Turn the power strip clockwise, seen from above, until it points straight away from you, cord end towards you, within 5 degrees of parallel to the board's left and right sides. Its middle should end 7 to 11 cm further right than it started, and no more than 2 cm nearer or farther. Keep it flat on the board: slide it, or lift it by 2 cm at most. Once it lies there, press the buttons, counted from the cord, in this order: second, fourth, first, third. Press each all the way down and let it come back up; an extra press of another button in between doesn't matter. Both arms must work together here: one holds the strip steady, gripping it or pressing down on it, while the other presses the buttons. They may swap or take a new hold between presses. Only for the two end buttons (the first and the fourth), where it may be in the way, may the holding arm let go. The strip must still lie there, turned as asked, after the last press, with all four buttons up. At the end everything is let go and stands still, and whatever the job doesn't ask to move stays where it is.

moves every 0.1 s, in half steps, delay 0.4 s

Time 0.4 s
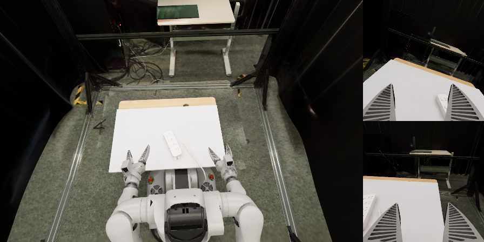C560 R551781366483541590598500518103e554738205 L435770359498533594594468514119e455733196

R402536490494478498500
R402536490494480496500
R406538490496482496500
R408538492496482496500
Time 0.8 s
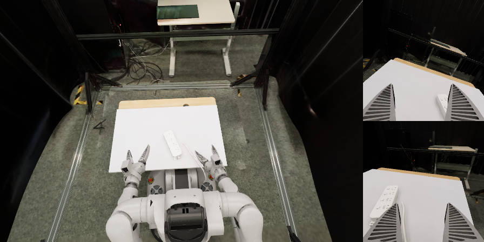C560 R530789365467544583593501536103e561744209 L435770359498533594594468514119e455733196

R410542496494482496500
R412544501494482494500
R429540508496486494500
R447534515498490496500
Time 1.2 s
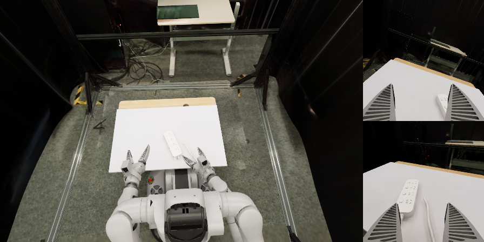C560 R509797362456548576587501549103e565751215 L435770359498533594594468514119e455733196

R475518513
R495504510
R502500504
hold
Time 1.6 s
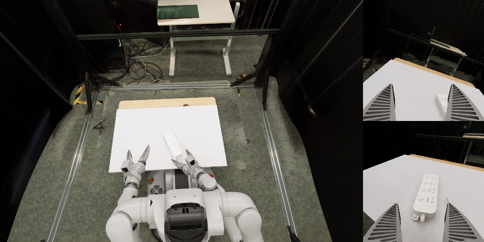C560 R492805361449553568581502559103e565758224 L435770359498533594594468514119e455733196

hold
R497518514
R494536528
R490542539
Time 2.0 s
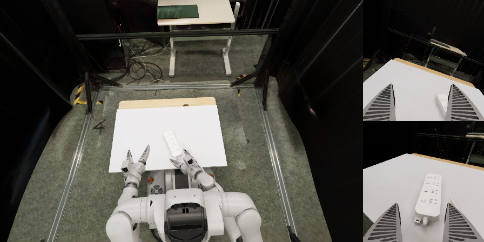C560 R490807362449553567580501560103e564761227 L435770359498533594594468514119e455733196

R487544543
R488532533500498500493
R491518523500498500493
R495506512502500502460
R496500504502500502464
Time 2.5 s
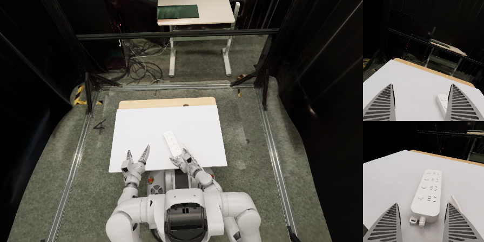C560 R489815367449554567580501560103e563764231 L435770359498533594594468514119e455733196

R498498502500500500484
R500498500500500500485
R500498500500500500485
R500498500500500500485
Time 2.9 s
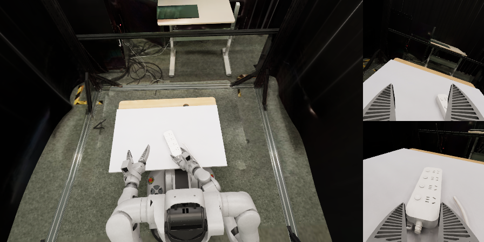C560 R487818371449554567579500561076e561766235 L435770359498533594594468514119e455733196

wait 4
R506498500500504500490 L511508509498508500460
R512498499500508500490 L525516518498518498460
R522498497500514500490 L544522531498528496460e416556531
R530498498500520500490 L556528537496534496460e395566544
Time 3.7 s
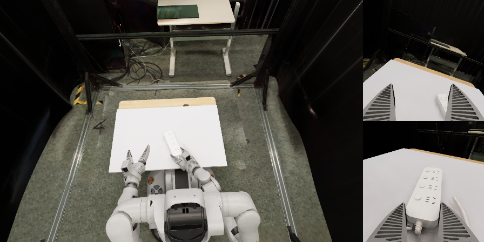C560 R487818371449554567579500561075e561766235 L435770359498533594594468514119e454734196

R536498496500526500490 L566532540496538500460
R538498496500528502490 L570530540496538498460
R536498498500526502490 L570532538496538498473
R534498498500522502490 L570532536496536500495
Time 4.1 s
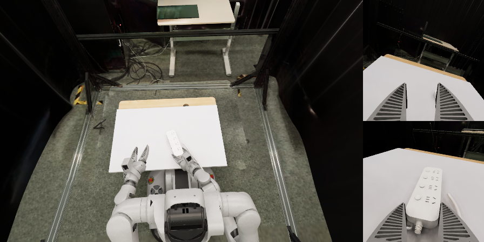C560 R491818371454554571584500554075e559764232 L440774362512535593594466501053e445741200

R526500498500518500490 L572532534496536500500
R522500499500516500490 L578532533496536500500
R514502501500510502490 L578534533496536500500
R510502501500508500490 L578536533494536500500
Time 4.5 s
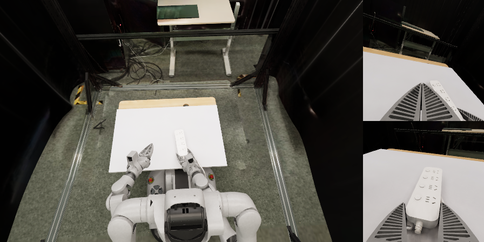C560 R499818371468554578592500538075e553759225 L454781369536538585591464478000e428754214

R506504500 L576536533494536502500
R500504500 L576536533496536502500
R500504500 L572538532496536504500
L568538534496534504500
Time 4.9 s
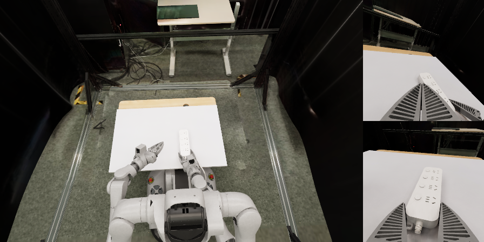C560 R503818371475554580596500529075e549757223 L471789375557541572582462457000e414760232

L564538536496534504500
L560538538498534506500
L534524534500522506500
L514508529502512504500
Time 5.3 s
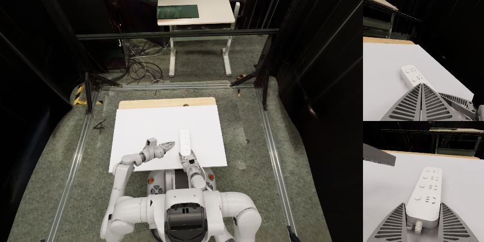C560 R504819371477554581596500528075e548757222 L489798379574544552567459439000e404762256

L505502514
L497498510
L496500504
hold
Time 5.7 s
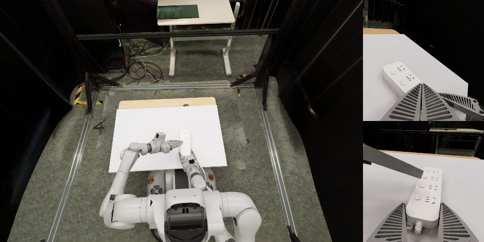C560 R503819371477554581596500528075e548757222 L500805383581547534555458428000e401760277

hold
hold
hold
hold
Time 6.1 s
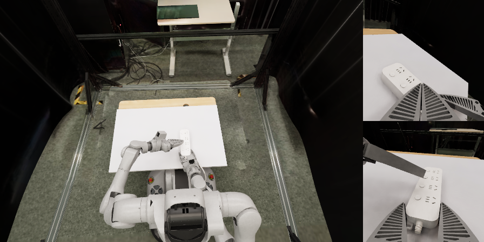C560 R503819371477554581596500528075e548757222 L500805384582547533554459427000e401759280

hold
L502510502
L502520502
L504522500
L504520500
L504518498
L504514498
L504512498
L504510498
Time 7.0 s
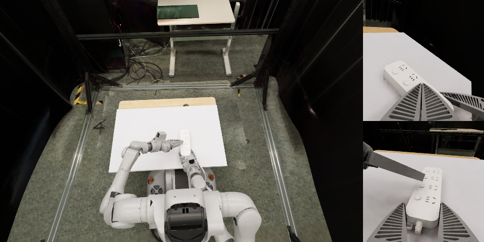C560 R503819371477554581596500528075e548757222 L500809385581548534554459427000e401760280

L504510496
L502514496
L502510496
L502508496
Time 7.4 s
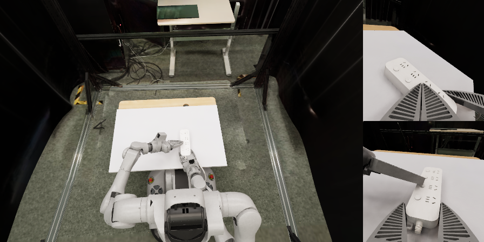C560 R503819371477554581596500528075e548757222 L500812385581547534554459427000e401760280

L502508496
L502508496
L502508496
L502508496
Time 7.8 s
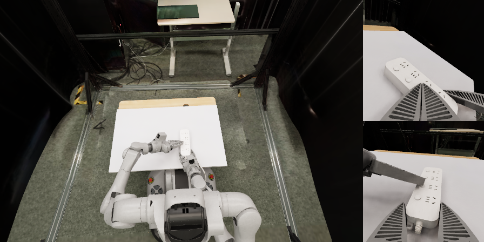C560 R504819371477554581596500528075e548757222 L500812385582547534554459426000e401760280

L502508496
L502508496
L502490496
L502470496
L500464540498486500500
L499466582500474498500
L506486597500470496500
L506506599500468496500
L504520558498480498500
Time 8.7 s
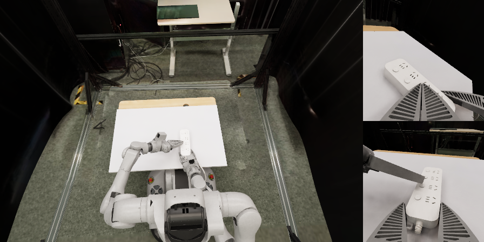C560 R504819371477554581596500528075e548757222 L499810386580548535556459428000e402761280

L507516516500494498500
L504514502
L504514498
L504514498
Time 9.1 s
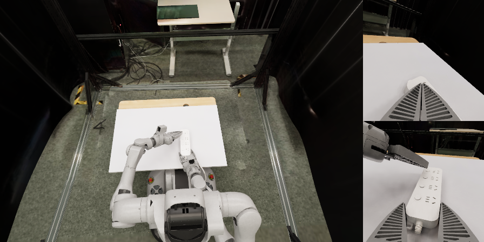C560 R504819371477554581596500528075e548757222 L499809404572547551569459440000e410765283

L504514498
L502512498
L502508496
L502508496
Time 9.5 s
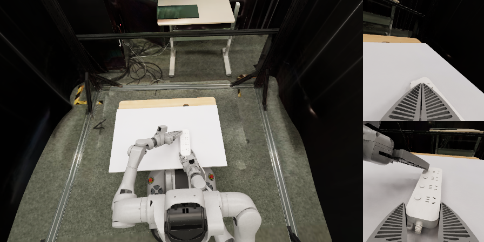C560 R504819371477554581596500528075e548757222 L499812406571547552570459441000e412766283

L502508496
L502508496
L502508496
L502508496
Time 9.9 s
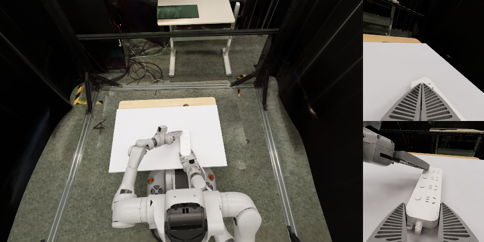C560 R504819371477554581596500528075e548757222 L499812406572546552570459441000e412766283

L502508496
L502488496
L502470496
L505466454498514500500
L511468413498528500500
L504488396498534502500
L504500394500534500500
L504512394500534500500
L504520394500534500500
